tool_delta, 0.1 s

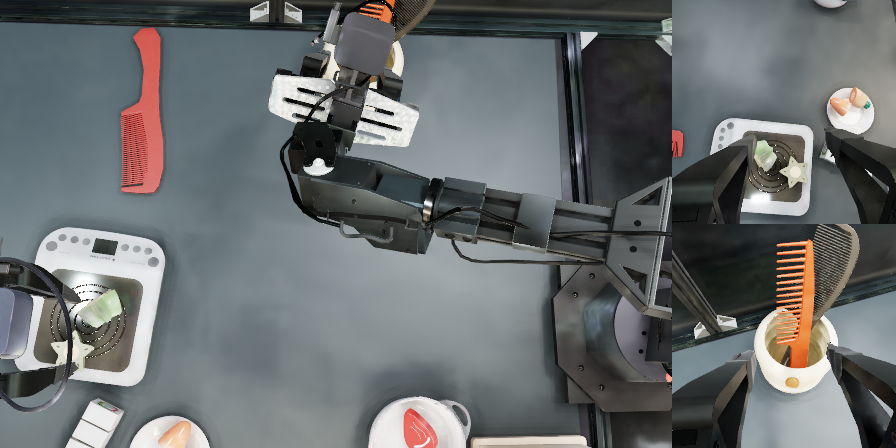R 84 689 293, 20 58 79, 97 -1 -24, 53. L -193 630 -4, 68 74 -3, 2 -7 -100, 54. Camera 854, 9 98 16, 100 -9 0

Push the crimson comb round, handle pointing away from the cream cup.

R503499499501499501501 L500500500500500500501
